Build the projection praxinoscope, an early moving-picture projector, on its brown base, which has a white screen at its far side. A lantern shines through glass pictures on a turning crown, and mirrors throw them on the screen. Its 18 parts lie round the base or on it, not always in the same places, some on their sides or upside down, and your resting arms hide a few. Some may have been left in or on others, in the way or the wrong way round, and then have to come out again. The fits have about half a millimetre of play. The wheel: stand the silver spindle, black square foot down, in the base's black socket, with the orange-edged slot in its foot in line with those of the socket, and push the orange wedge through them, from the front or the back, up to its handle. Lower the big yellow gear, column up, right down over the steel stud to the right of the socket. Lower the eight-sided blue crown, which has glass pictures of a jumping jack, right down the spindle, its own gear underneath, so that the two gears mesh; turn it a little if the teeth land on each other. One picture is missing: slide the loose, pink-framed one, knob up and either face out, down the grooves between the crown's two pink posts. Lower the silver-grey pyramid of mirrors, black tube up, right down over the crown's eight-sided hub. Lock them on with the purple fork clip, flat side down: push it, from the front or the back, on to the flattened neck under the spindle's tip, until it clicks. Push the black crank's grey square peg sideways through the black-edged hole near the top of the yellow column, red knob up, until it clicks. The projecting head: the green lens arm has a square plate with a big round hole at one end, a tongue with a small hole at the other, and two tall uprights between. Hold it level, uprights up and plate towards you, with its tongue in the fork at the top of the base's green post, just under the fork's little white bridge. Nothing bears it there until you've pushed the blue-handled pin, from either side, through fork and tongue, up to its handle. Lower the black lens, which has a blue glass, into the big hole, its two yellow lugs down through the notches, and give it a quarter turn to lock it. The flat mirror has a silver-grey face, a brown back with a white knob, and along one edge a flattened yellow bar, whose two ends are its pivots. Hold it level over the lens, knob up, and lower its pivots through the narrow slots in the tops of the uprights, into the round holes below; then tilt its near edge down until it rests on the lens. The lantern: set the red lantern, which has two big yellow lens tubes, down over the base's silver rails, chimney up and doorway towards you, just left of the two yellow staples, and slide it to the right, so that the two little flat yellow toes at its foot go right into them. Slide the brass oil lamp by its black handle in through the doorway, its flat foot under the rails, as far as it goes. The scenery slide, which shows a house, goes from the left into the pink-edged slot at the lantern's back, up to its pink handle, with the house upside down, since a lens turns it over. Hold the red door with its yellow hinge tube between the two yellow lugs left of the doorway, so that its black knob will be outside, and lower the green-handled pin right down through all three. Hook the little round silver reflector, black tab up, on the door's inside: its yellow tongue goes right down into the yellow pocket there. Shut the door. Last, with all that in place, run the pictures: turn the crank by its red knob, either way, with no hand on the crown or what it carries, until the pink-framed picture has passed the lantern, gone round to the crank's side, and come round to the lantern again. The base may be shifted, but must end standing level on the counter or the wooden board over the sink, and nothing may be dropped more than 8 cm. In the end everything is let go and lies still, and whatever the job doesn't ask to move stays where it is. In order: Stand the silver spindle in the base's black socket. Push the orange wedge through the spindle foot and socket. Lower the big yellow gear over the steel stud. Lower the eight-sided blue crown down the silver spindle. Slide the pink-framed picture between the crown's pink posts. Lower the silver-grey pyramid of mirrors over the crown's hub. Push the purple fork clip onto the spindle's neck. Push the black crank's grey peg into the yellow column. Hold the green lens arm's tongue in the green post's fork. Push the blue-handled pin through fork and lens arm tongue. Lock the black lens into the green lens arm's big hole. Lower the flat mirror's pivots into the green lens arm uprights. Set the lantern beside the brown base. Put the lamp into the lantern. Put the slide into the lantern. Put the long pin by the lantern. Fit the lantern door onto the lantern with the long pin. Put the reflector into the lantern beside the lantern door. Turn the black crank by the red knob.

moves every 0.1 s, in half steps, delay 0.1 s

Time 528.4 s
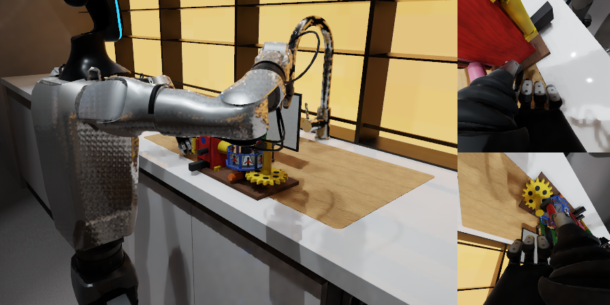C519 R515546453474595516471508405022e502525382 L479580506561538431511583555000e422538491

R500496502
hold
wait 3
R504498508512496510506 L490488502504498494530
R509496518525494519506 L480476505508496490530
